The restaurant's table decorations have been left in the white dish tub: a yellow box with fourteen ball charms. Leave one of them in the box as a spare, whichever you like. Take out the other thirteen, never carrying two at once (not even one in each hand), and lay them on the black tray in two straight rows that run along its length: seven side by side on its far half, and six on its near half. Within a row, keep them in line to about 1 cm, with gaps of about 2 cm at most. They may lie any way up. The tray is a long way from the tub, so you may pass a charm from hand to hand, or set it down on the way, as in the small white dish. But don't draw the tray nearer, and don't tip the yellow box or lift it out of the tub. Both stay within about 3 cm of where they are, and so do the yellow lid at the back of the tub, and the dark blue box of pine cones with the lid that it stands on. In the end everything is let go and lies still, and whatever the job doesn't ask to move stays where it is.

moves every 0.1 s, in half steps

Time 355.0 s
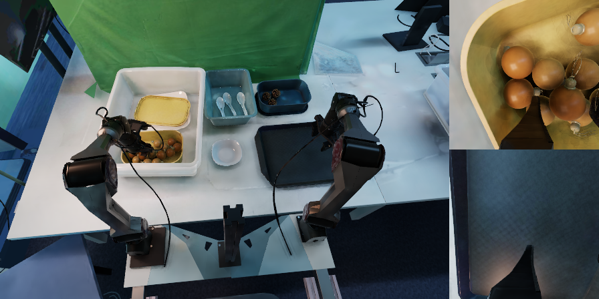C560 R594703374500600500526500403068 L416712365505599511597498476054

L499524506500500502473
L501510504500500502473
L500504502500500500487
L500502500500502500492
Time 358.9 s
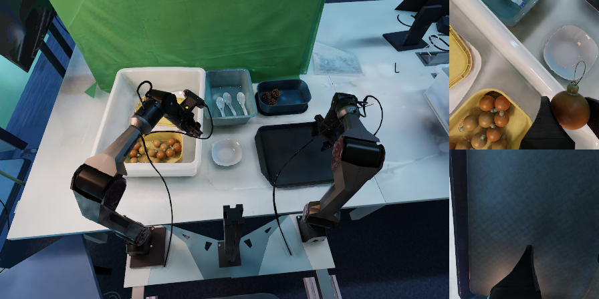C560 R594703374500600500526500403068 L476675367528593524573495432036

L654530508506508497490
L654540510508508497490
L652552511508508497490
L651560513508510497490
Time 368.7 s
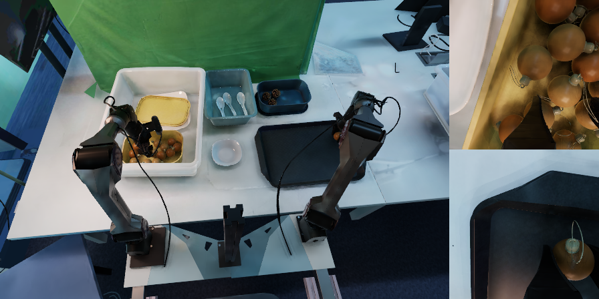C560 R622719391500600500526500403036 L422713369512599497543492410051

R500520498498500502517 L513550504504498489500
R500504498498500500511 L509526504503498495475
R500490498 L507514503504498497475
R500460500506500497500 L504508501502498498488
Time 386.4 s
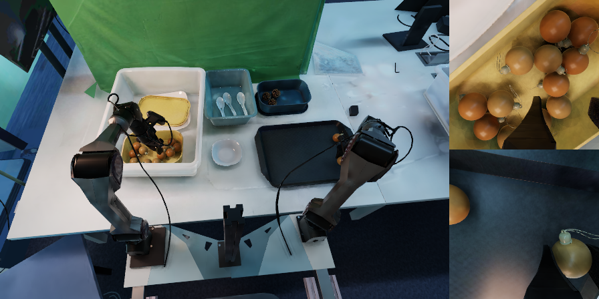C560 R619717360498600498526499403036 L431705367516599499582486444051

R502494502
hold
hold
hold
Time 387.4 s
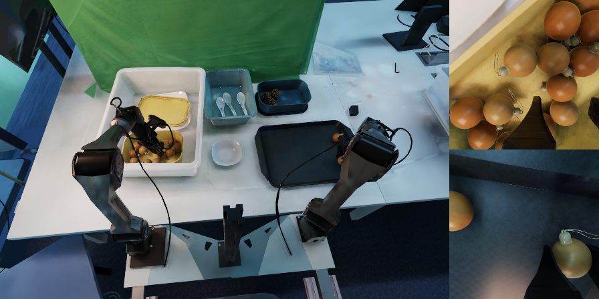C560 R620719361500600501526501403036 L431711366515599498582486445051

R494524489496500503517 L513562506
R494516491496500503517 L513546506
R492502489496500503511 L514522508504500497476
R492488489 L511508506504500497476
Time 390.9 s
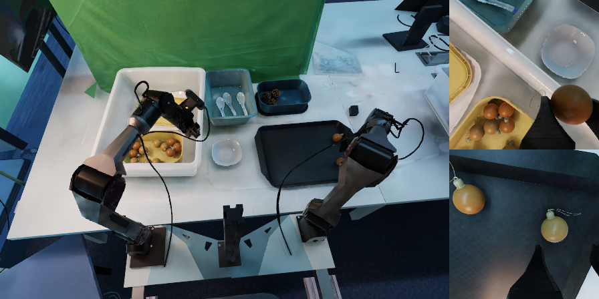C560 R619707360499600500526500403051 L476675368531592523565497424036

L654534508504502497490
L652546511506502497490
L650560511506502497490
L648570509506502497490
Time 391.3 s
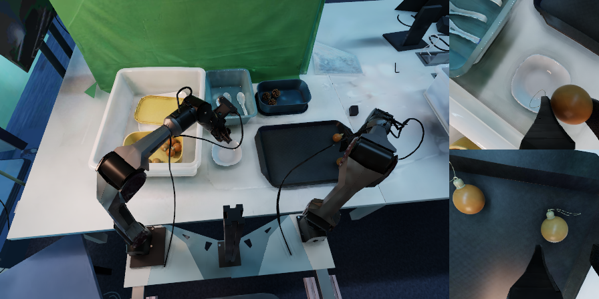C560 R619707360499600500526500403051 L502682367534591523562497422036

L646574510506504497490
L646576510506504497490
L646576510508504497490
L646576510507504495490
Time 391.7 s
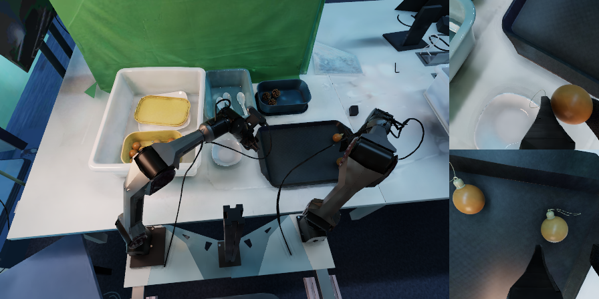C560 R619707360499600500526500403051 L527695366536591523559497419036

L644584508507504495490
L640590507507506495490
L611602508506504497490
L583612507
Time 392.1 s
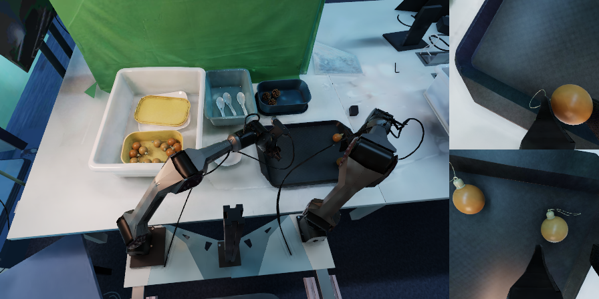C560 R619707360499600500526500403051 L548710366538590522555497417036

L547594510
L523570512
L510536512506498497517
L506514513506498497517
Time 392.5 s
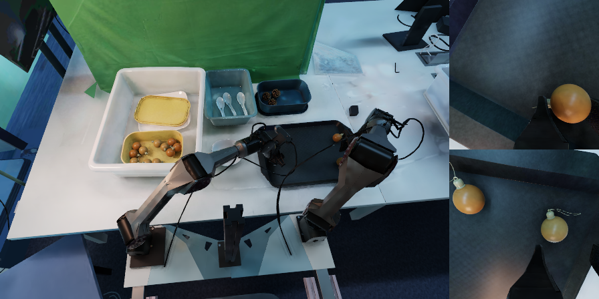C560 R619707360499600500526500403051 L552720366539589523555498417046

L502512510504500499510
L499512506
L499514506
L499514506
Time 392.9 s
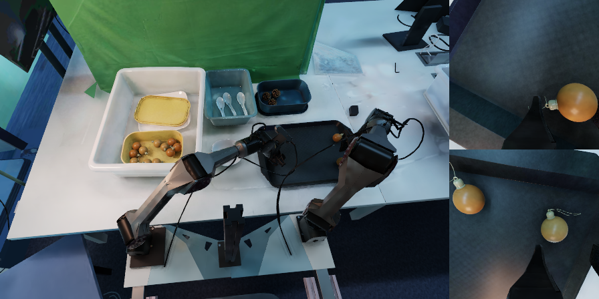C560 R619707360499600500526500403051 L553720366539589524555498417051

L492488503
L487462498
L454420492498490500500
L423382490496480501500
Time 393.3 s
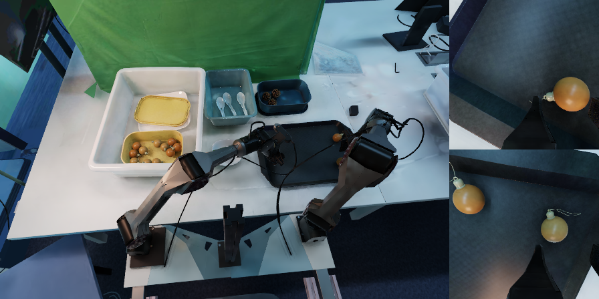C560 R619707360499600500526500403051 L550714365538589524557498418051

L383382493494468499500
L355398498492460501500
R476500504 L336420504490456502500
R452500507 L332428505490456502500
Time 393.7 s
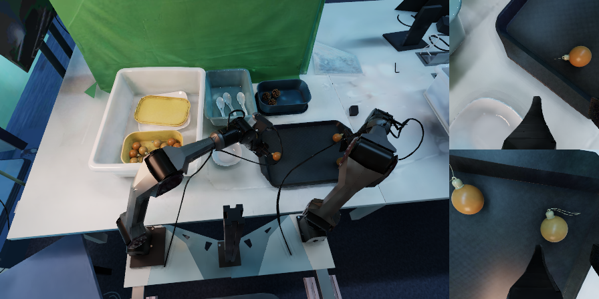C560 R619707360499600500525500403051 L531698364534590528570496429051

R403500514500500500505 L331430501490456502500
R366496521502498498505 L333430498490456502500
R344496527504500497505 L331434497489456504500
R336496526 L328440495489456504500
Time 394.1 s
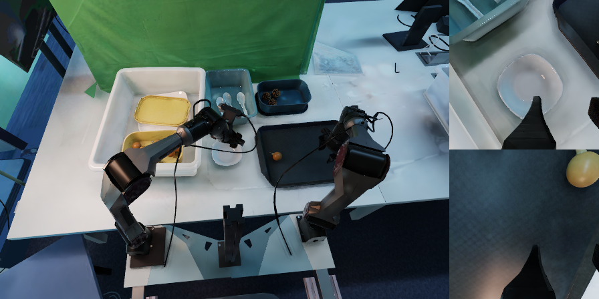C560 R596708362498600497526497404057 L502684365525592531587493451051

R334496528506502499505 L324454492489456504500
R334496528506502499500 L323466488488458502500
R336496526506502499505 L324478486488458502500
R338494528506502499500 L326488483486460501500
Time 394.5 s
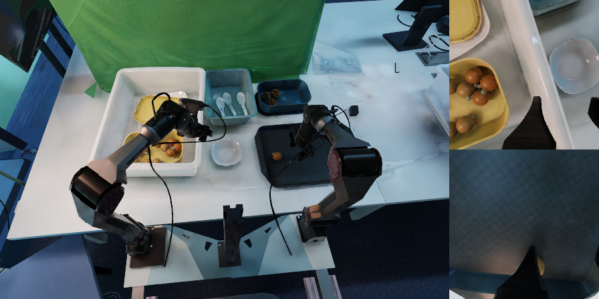C560 R572708365500600497527497404063 L476678365517593533595493471051

R371494528506504499500 L361494483488468500500
R400496522 L395496483490476500500
R444498514 L444498484494488501500
R473498509 L473500487496496501500
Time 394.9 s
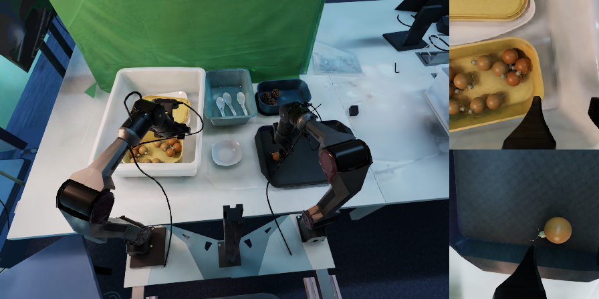C560 R554708368501600499525499403064 L457677364511594531599492488051

R489496506 L490500490
R493496505 L494500489
R493496505 L494500491
R493496505 L496500491
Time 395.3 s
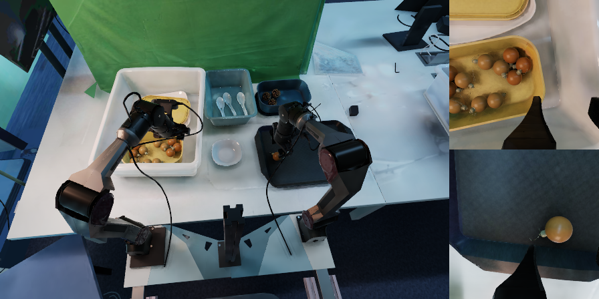C560 R553708369501600499525499403064 L456677363511594531599492487051

R495496505 L497500492
R496498503 L497500494
hold
hold
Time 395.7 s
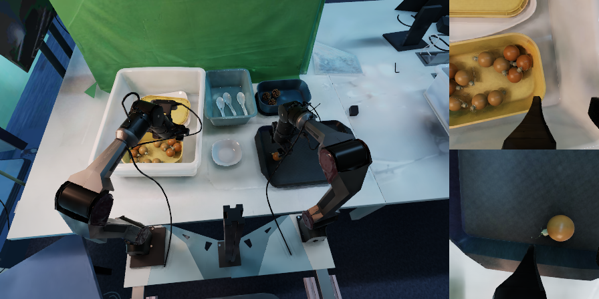C560 R553707369501600500525500403064 L456677363511595530599492487051

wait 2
R502518500500514500500 L481512510500486498500
R506536497500528500500 L461526521497472496500
R507566495500542500500 L424556542497446492500
R507586495500548500500 L398580564498424488500
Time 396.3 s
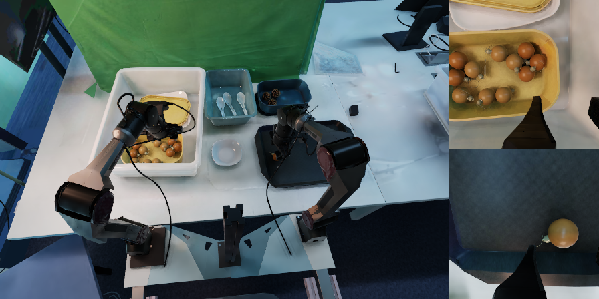C560 R553713369501600499510499401064 L447682366508595530599490506051

R505576495500534500492 L389610571496412489500
R504558497500518502492 L391626571496408489500
R504530497500506502466 L419610556499430492500
R503516495500504500470 L441588541501452496500
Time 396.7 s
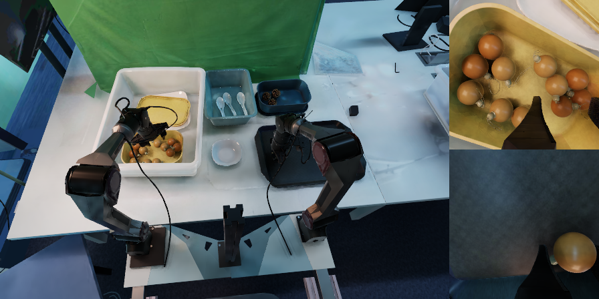C560 R553722369501600500500500400044 L432699374500596527586486548051

R503508493498504500484 L468550526504476497500
R505506493498502500492 L485526517502490500500
R509482492498500500492 L494512511
R511456496498500500492 L498508509
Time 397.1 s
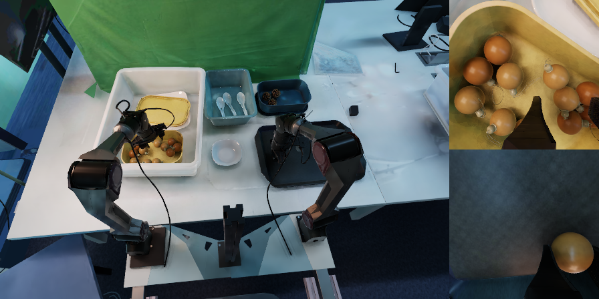C560 R554722369501600500499500400036 L429704376499596528582485556051

R557440514498492500490 L498508511
R600432532498486500490 L498506511
R639452548498480500490 L498504509
R654472551498478502490 L498500509
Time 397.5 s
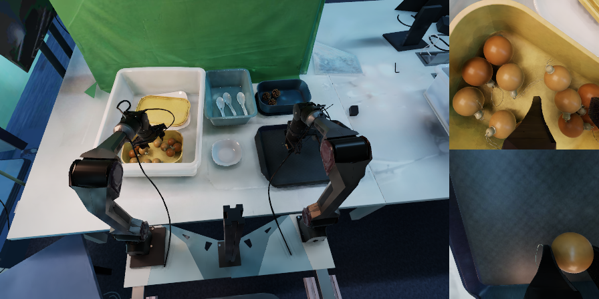C560 R570712375501600500506500400036 L429705376498596527581486557051

R658486554498476502490 L499498506
R658494554498476502490 L499498504
R656498553498476502490 L500498502
R654500553498476502490 L500498502
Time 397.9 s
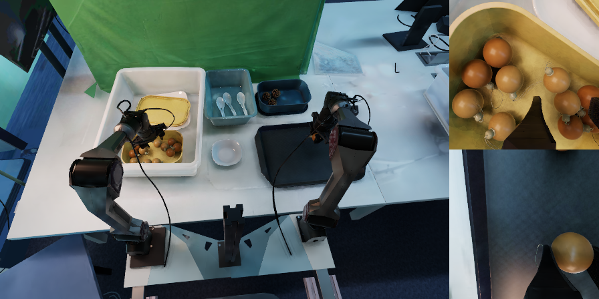C560 R598712386501600500518500402036 L429705377498596528581485556051

R613518538498480502490
R573532523499486504490
R532526508499492504490
R511510506
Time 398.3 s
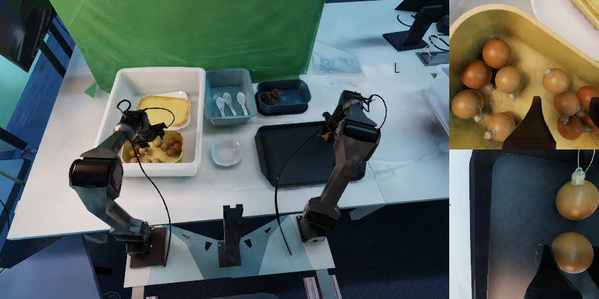C560 R610717389500600497526497403036 L429705377498596528581485556051

R503498508
R501492508
R501494506
R501494506
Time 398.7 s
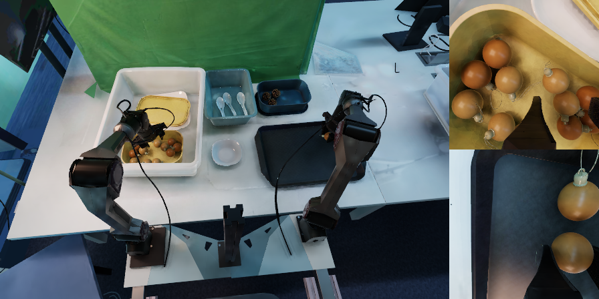C560 R610717389500600498526498403036 L429705377498596528581485556051

R503496504
R502496502
hold
hold
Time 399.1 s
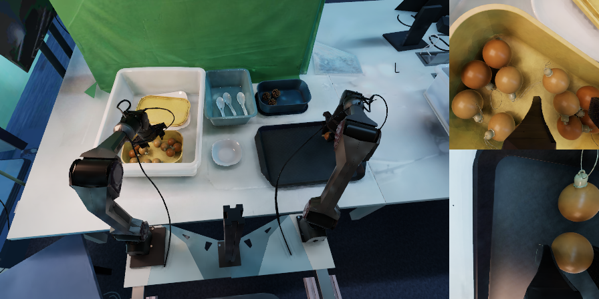C560 R610717389499600498526499403036 L429705377498596528581485556051

hold
R495514495 L497516505
R490530490 L494534511
R492532487 L491558520
R492526491 L492574524
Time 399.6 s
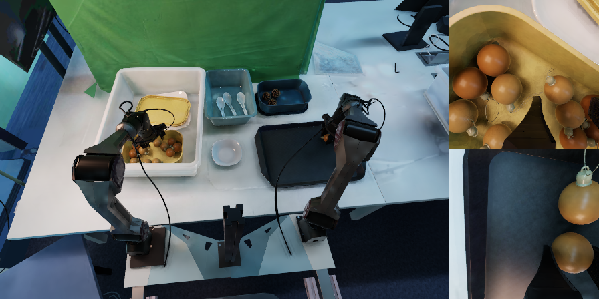C560 R610720388499600499526499403036 L428709379498596528581485557051

R493514495498500500517 L495568517
R493508497498500500517 L496552511
R493494495498500500511 L498528502500502500475
R493482495 L498514498502502500475
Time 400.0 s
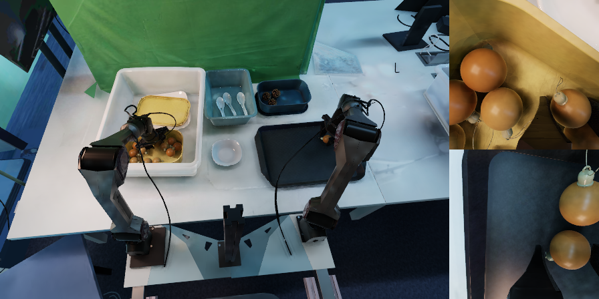C560 R610721389500600500525500403051 L428718382498596528581485557039

R493452495 L497506496500502500489
R493424497502500500500 L499506494500500500492
R493426495504500497500 L499482486498500500492
R495442495506500497500 L500458480498500500492
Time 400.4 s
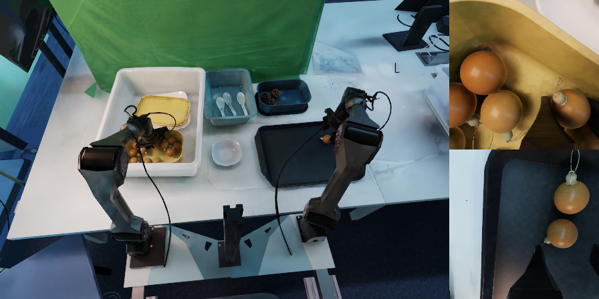C560 R610710389501600503526503403051 L427717382498596529581484557036

R495468493 L505418471500508500490
R495486495 L512386465502516502490
R495494493 L523378471509546504490
R495498493 L534384475511570504490
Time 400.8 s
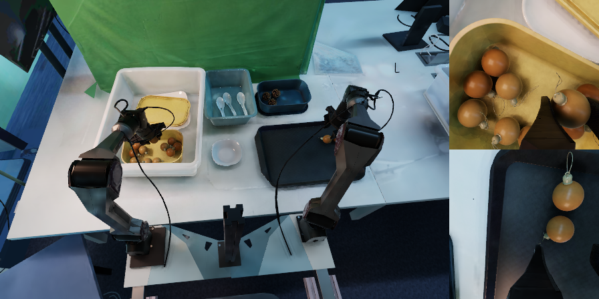C560 R610708389501600505526504404051 L429702378501595531589485543036

R495498495 L547396481515586505490
R495498495 L554400482515592505490
R495498495 L552412484513582506490
R497498496 L548422485513572504490
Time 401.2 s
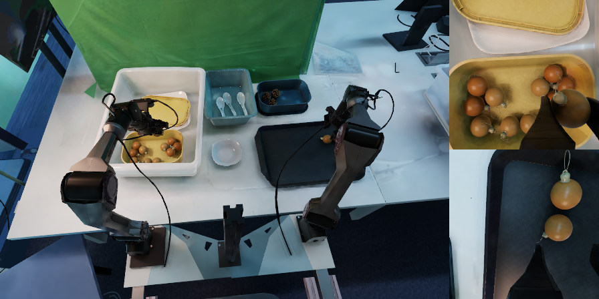C560 R609708389501600504525503403051 L436687376514593535599486496036

L532448488508546501490
L519470490504524499490
L509482492502508498490
L505486493
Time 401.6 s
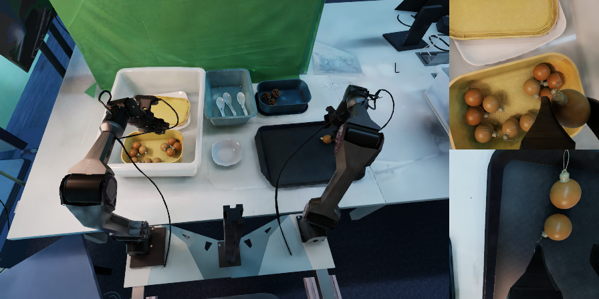C560 R609707389501600504525503403051 L439684375519592534597487482036

L505486495
L505486495
L504488497
L502492498
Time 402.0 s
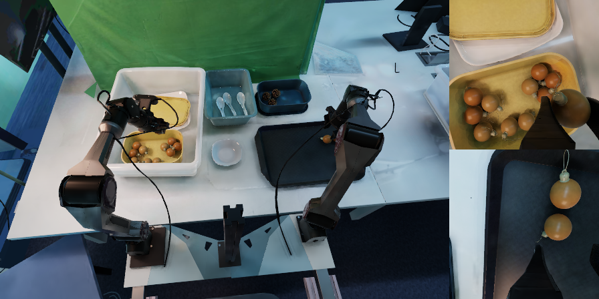C560 R609707389501600504525503403051 L439683375520592534597486481036

hold
hold
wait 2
L524494500502504502490
L546488498502510502490
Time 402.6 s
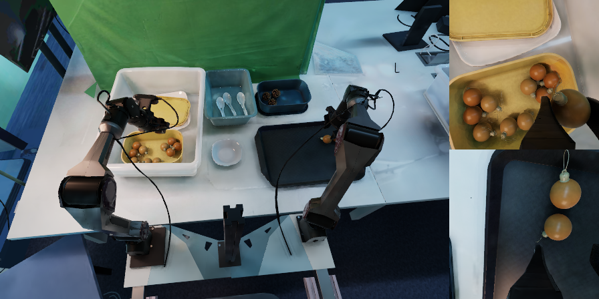C560 R609707389501600504525503403051 L441682374520592534597486480036

L593478495504518501490
L627472493504522501490
L651476491505526503490
L657484491505526503490
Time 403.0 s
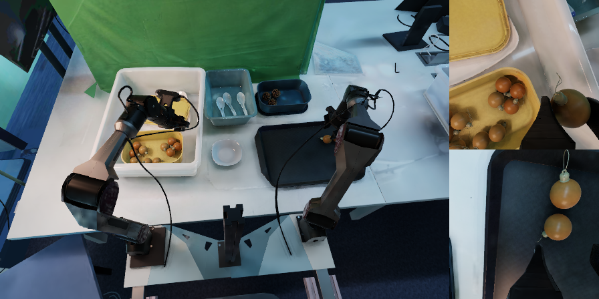C560 R609707389501600504525503403051 L459676373525590535594487467036

L659506493503528506490
L659518493503528506490
L659534493503528506490
L660544497505526505490
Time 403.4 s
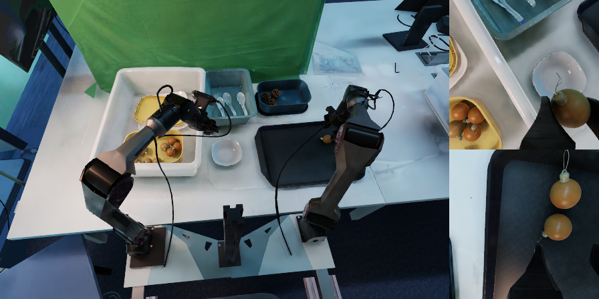C560 R609707389501600504525503403051 L489678371530590531585490449036

L658558499507526503490
L657568500509526502490
L655572500511528502490
L656574498510528500490
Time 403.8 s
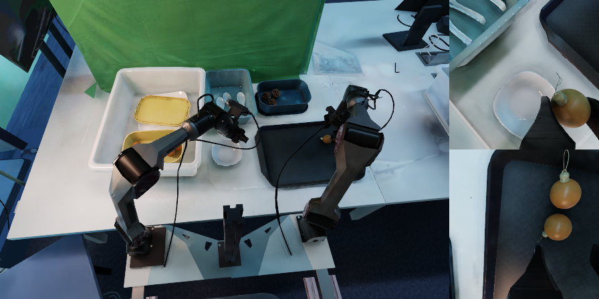C560 R609707389501600504525503403051 L511687370532590529577493437036

L656572498510530500490
L656574496508530501490
L652580494509530502490
L647588493509532502490
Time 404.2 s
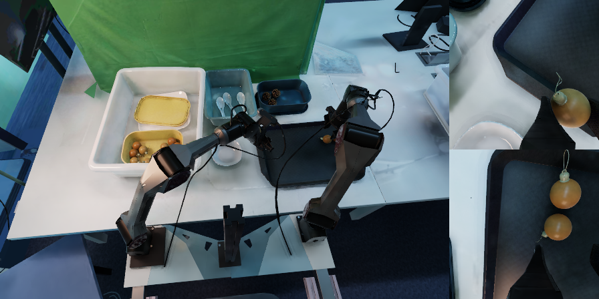C560 R609707389501600504525503403051 L536698369538589527566494425036

L616604491507526505490
L586618490505518505490
L548600493503510506490
L528572497504506501490
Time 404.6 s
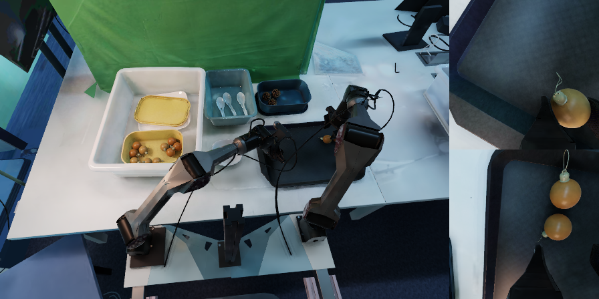C560 R609707389501600504525503403051 L551716368538590523557497418036

L514536501506504499517
L511516502506502497517
L508514499504502499510
L506514497
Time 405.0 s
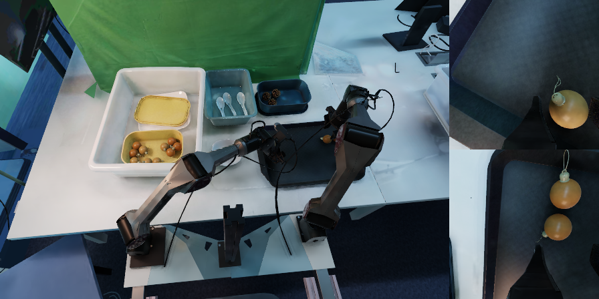C560 R609707389501600504525503403051 L553719368540589524557497418051

L504514497
L504514497
L499488492
L492460489
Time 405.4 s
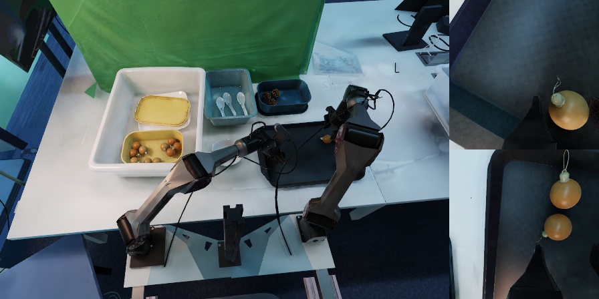C560 R609707389501600504525503403051 L553719368540588525556498417051

L457418488498490502500
L424382486496480503500
L382384489492468501500
L353402495490462500500
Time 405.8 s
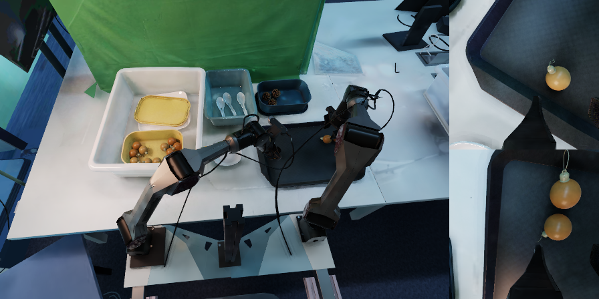C560 R609707389501600504525503403051 L541702365536589527563497423051

R480500493 L335424500488456502500
R461500489 L330432505490454502500
R422500476498500500505 L334432502490454502500
R392500467500500500505 L333432498490456502500
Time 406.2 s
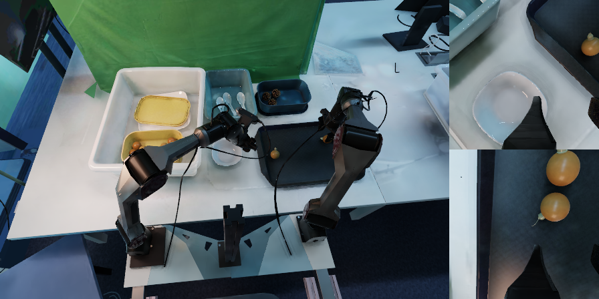C560 R600707384500600501526501403054 L515690365529591530580494440051

R373500462500500500505 L328436495488456502500
R365500462 L326442493488456502500
R363500462502502500505 L323456490488456502500
R363500460 L324466486488456502500
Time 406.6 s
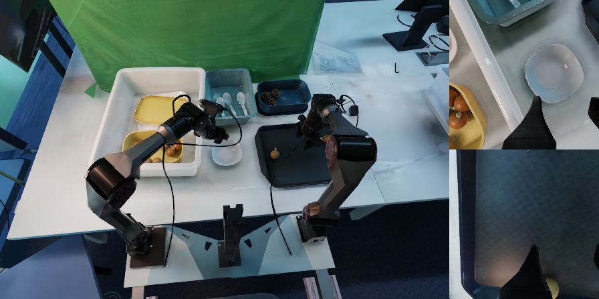C560 R577707376500600499527499404060 L487680365520592533592494461051

R365500462502504500505 L326478483486456501500
R369500461500504500500 L328486481486456501500
R397500472 L360492481488466500500
R425502479 L393496483490476500500
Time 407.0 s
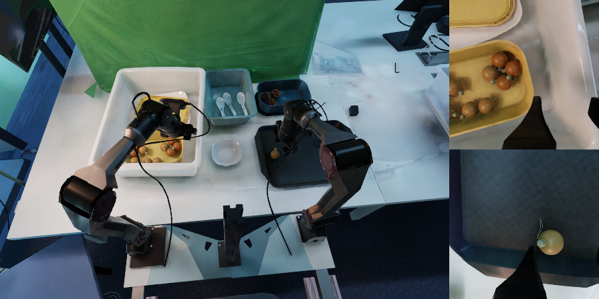C560 R556707370500600498527498404064 L460677364512594532598493484051

R462502491 L443498486494488499500
R484502499 L475500488496494499500
R497500505 L492500489
R501500506 L496500491
